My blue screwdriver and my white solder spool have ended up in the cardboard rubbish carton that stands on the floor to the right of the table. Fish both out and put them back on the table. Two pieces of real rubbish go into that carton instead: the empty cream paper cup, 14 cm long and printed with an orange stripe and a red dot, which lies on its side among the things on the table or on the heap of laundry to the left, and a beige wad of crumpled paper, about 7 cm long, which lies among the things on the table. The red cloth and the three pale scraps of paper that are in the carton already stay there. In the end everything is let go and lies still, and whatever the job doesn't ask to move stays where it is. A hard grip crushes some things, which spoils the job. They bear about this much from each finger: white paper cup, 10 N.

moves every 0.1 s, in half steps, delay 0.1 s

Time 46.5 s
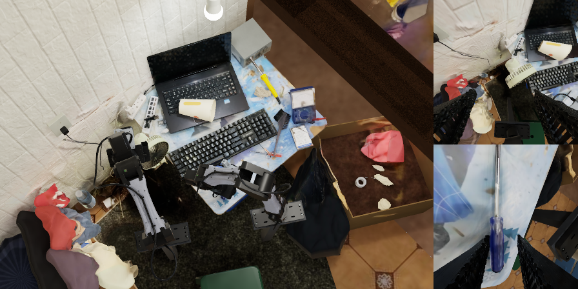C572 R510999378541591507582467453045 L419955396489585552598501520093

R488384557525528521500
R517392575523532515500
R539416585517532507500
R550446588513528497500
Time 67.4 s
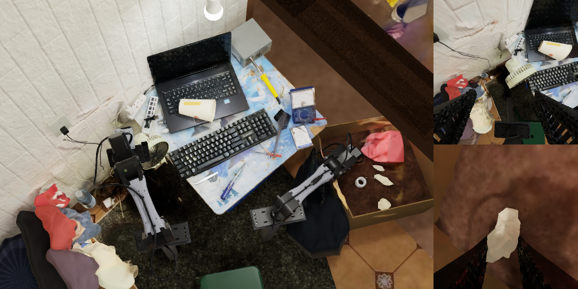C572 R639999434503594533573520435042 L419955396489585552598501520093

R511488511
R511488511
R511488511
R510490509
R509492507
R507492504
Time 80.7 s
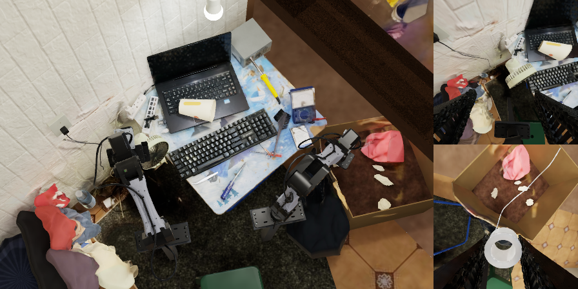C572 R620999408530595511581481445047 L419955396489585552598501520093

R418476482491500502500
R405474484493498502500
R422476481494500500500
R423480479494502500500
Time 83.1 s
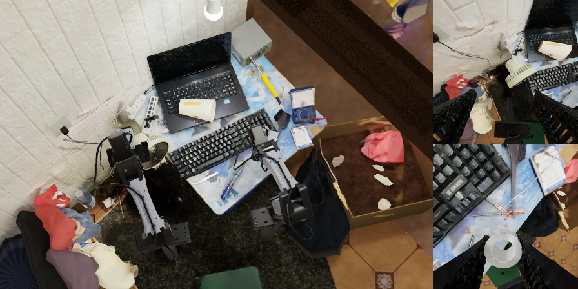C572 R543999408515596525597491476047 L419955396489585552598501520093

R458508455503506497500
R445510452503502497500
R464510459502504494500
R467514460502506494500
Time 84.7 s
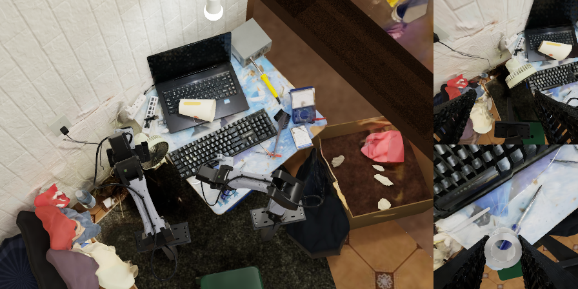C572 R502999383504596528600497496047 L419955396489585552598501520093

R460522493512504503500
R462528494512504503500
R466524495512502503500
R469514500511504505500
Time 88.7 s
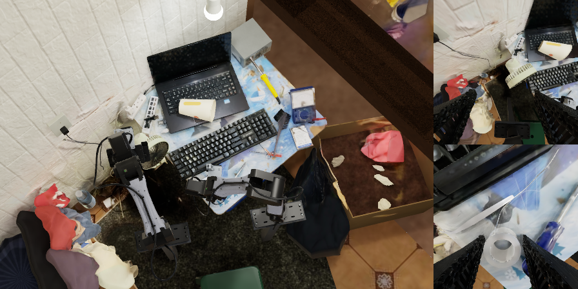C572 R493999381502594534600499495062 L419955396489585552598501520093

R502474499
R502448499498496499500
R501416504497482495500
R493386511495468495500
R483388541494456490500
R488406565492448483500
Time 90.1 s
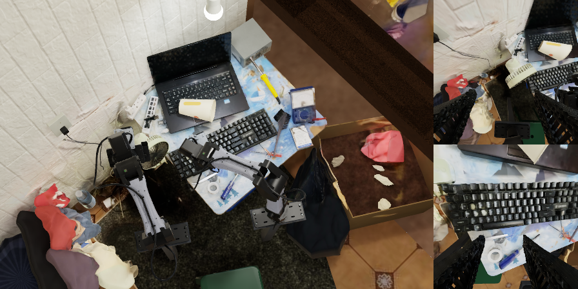C572 R487999407501595532590485542062 L419955396489585552598501520093

R480462557491454489500
R478460558492454492500
R477460560492452492500
R478462556491454493500
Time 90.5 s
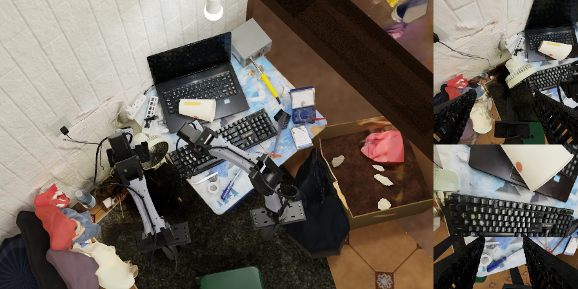C572 R484999419500595532580481557062 L419955396489585552598501520093

R481466563493454494500
R480468565495452495500
R478472556497456495500
R477478562499454496507
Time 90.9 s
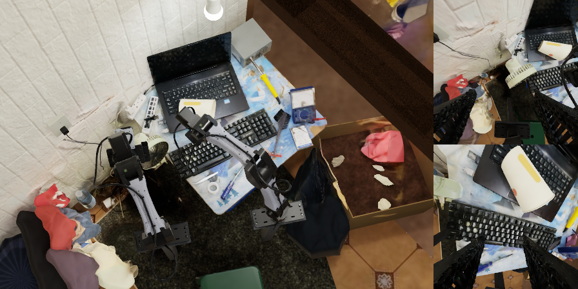C572 R481995431497595532568478570062 L419955396489585552598501520093

R475484568499450496507
R475488562501456498500
R475498568501456498513
R474502565502456499513
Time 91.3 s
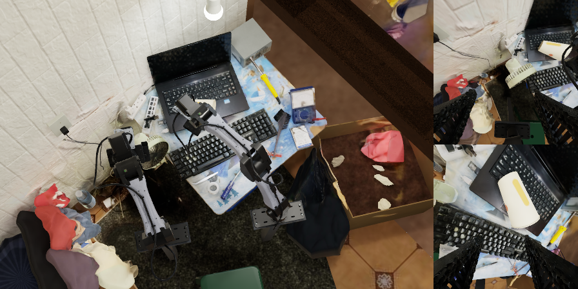C572 R479994441496594533553474581074 L419955396489585552598501520093

R471500569504456501507
R475504560502460501510
R476502551501466502510
R476500541501470504506
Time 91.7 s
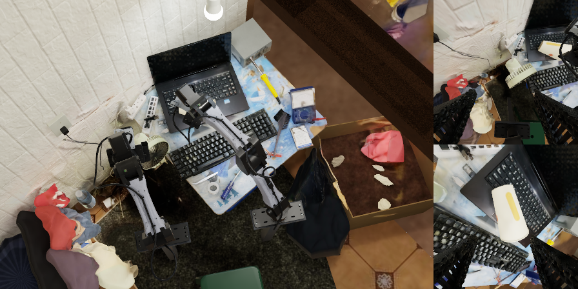C572 R477996451492593535539471587089 L419955396489585552598501520093

R479500530499474504500
R483500524497478503500
R484500520497482503500
R486502519497482503500
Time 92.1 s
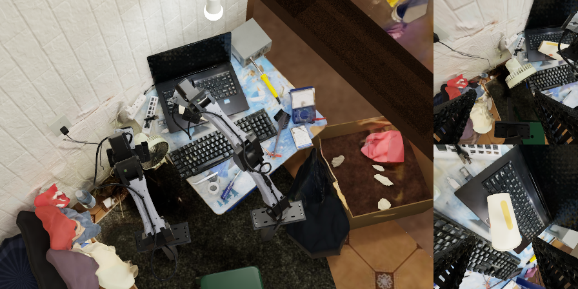C572 R475996456490593535531469590090 L419955396489585552598501520093

R487504517497484503500
R488502520496484505500
R489502518496486505500
R491500512496488505500
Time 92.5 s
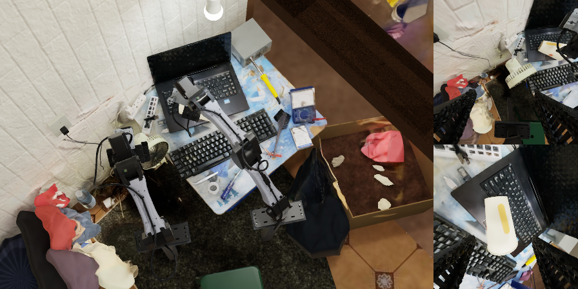C572 R474997458490593535526468591090 L419955396489585552598501520093

R492500506496490505500
R491498504496492507500
R491498504496494507500
R491498504496494507500
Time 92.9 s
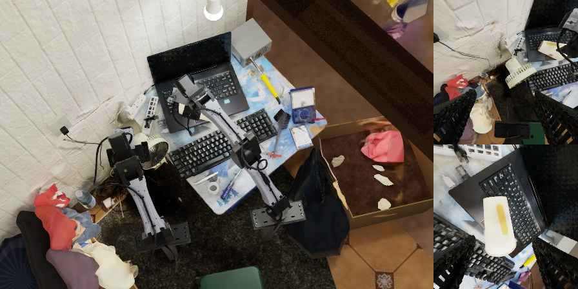C572 R474997458490593535525468592090 L419955396489585552598501520093

R491498504496494507500
R489498503496494507500
R489496503496494507500
R489498503496494507500
R491498504496494507500
R491500504496494507500
R489500503496494507500
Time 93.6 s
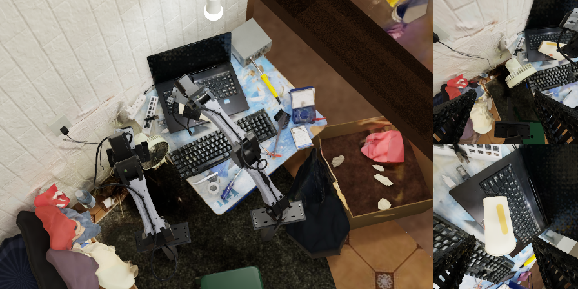C572 R474997459490593535525468592090 L419955396489585552598501520093

R489500503496494507500
R490522508492490506500
R489546509488488507500
R488574513482484505500
R488592515478482506500
R486576515483484508500
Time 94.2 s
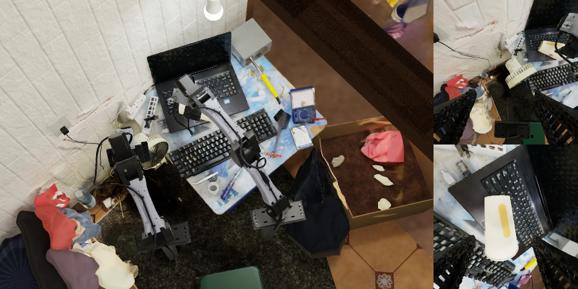C572 R475999459491595528521474594090 L419955396489585552598501520093

R482562512489488509500
R480546513497490512500
R478546513499492512500
R478546513501492513500
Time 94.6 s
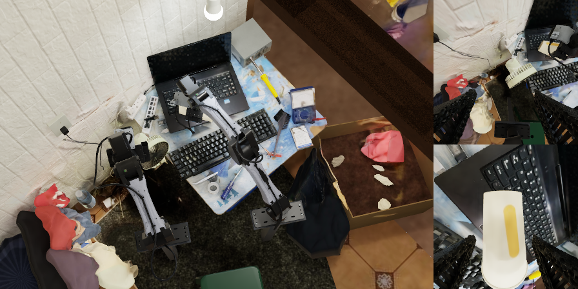C572 R476999459492597523519479596090 L419955396489585552598501520093

R477534515502494515500
R477522516502494515500
R477510516504494516500
R477508516504494516500
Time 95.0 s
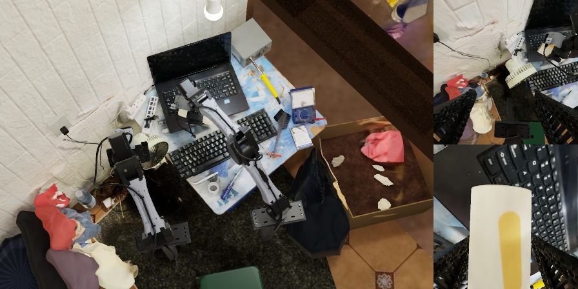C572 R475999460491597523519479596090 L419955396489585552598501520093

R480514511501494513500
R480506511501494513500
R480500511501494513500
R483500510501494513500
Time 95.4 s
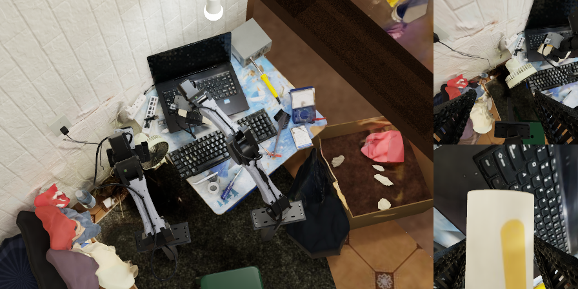C572 R475999460491597524519478596090 L419955396489585552598501520093

R485494508502496509500
R485490508504498507500
R485488508504498507495
R487488511504498507495
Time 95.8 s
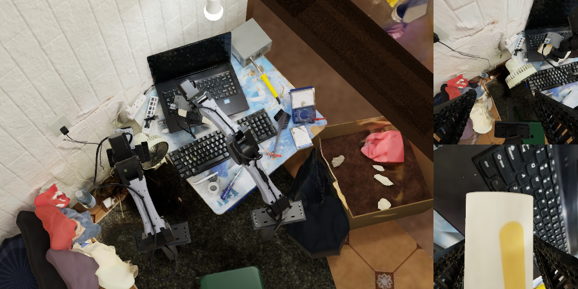C572 R475999460491597524519478596089 L419955396489585552598501520093

R491488512504500507495
R489488511504500507495
R489488511504500509495
R489488511504498509495
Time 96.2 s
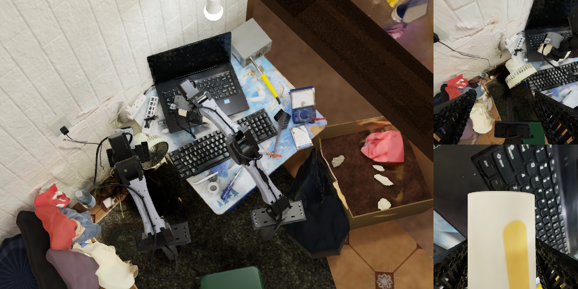C572 R475999460491597524519478596082 L419955396489585552598501520093

R489488511504498509495
R489488511504498509495
R489488511504498509495
R489488511504498509509
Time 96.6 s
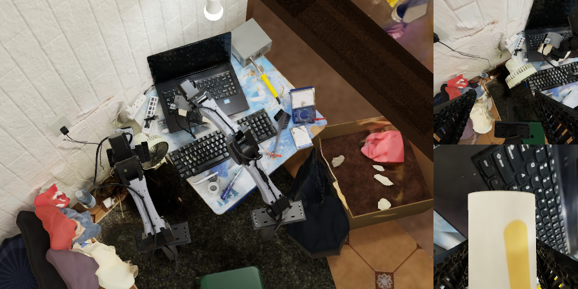C572 R475999460491597524519478596081 L419955396489585552598501520093

R487488509504498509500
R488490505502498507500
R491490502
R491490502
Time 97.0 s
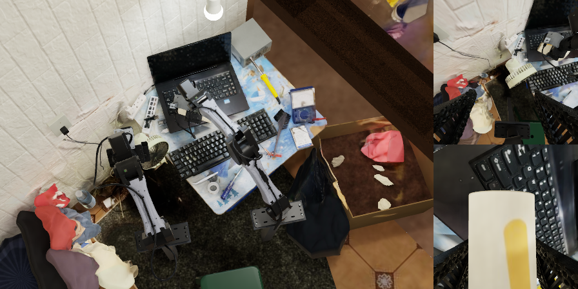C572 R474999461490596526519476595081 L419955396489585552598501520093

R492490500
R492490500
R494490500
R494490500
R492490498
R492490498
R492490498
R494490500
R498466493498504506500
R501440488498510508500
R522404473495522511500
R544368462494532513500
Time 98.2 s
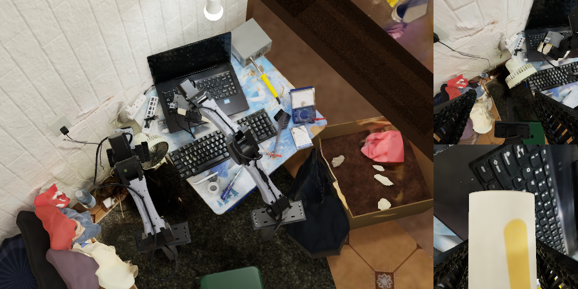C572 R474999461489596525522478595081 L419955396489585552598501520093

R568372456494536513500
R587404453495536511500
R601452451490534506500
R574488464489526501500
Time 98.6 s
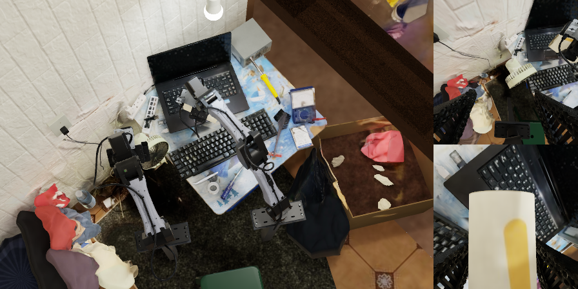C572 R486999454488596526537480591081 L419955396489585552598501520093

R563496474493524504500
R563494474496522505500
R577486467498524506500
R563470482504522509500
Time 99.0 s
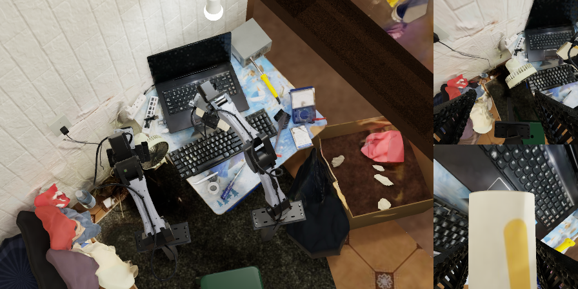C572 R497999448493598521546485587081 L419955396489585552598501520093

R561468488508522510500
R563476482506522510500
R576486473502524507500
R561486482502522507500
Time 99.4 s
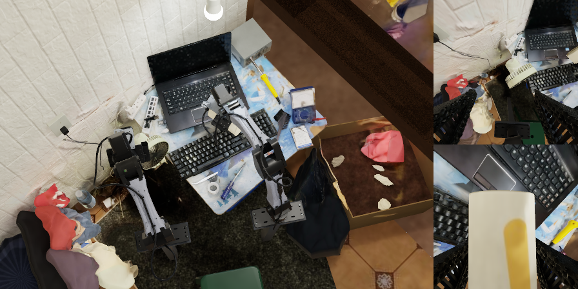C572 R509999444493597522555485582081 L419955396489585552598501520093

R561484483503522505500
R564486478503522505500
R577488469501524504500
R565486476503520505500
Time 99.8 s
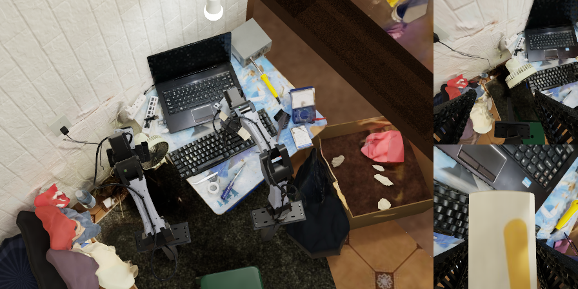C572 R520999441495597522564486576081 L419955396489585552598501520093

R564484480503520505500
R566490479503522505500
R579494470501524504500
R565492474501520504500
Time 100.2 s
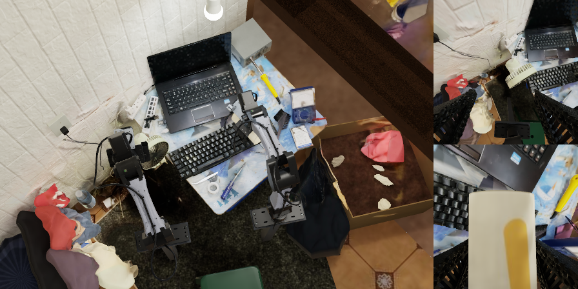C572 R532999437497597523572486568081 L419955396489585552598501520093

R562490478501520502500
R564494478501518502500
R576500471499520502500
R565498476499518502500
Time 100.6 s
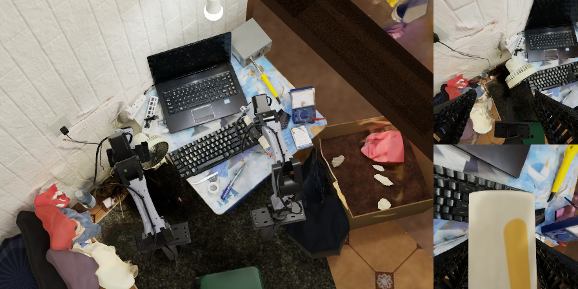C572 R543999433499597523579487559081 L419955396489585552598501520093

R564498478502516501500
R566500479502514501500
R578504474500516500500
R564500480500512500500
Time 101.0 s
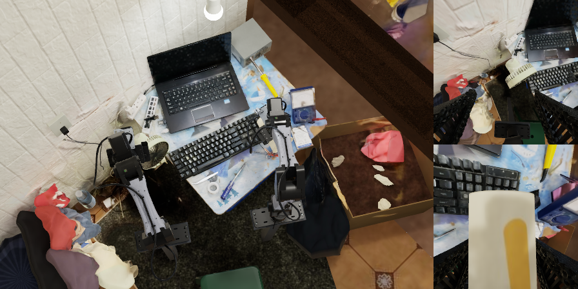C572 R556999430502597523586487549081 L419955396489585552598501520093

R562502484501510498500
R565506483501512498500
R576508479500514500500
R565504483500512500500
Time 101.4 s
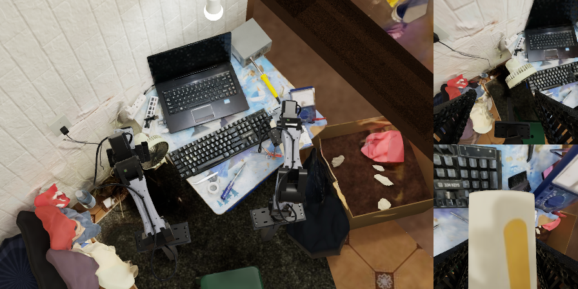C572 R567999427505598521591487540081 L419955396489585552598501520093

R562504486502510499500
R563508488501512498500
R575512485500514500500
R563510488500512500500
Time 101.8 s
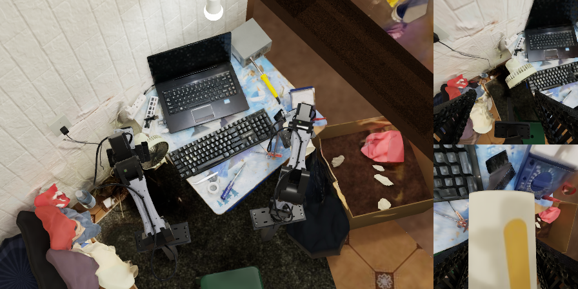C572 R579999425508597521594485531081 L419955396489585552598501520093

R563516490498510501500
R564524493496510501500
R576530494495514503500
R565522497498512501500
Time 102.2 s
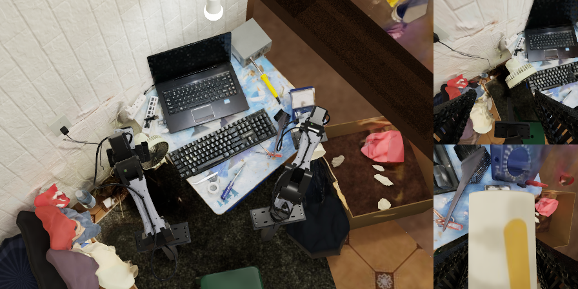C572 R590999423510598519597486521081 L419955396489585552598501520093

R567518504499512502500
R572514511502512501500
R584518513502514501500
R572512511502512499500
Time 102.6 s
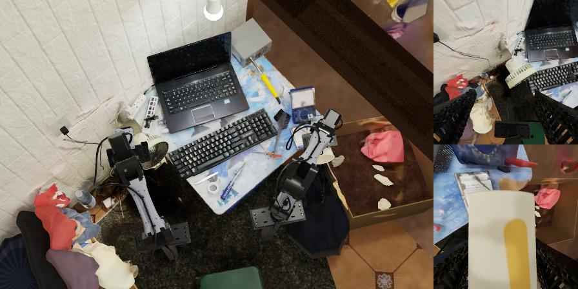C572 R602999421511598516598487512081 L419955396489585552598501520093

R569516513502512501500
R572520511504514501500
R584530513504518501500
R571526507502514501500
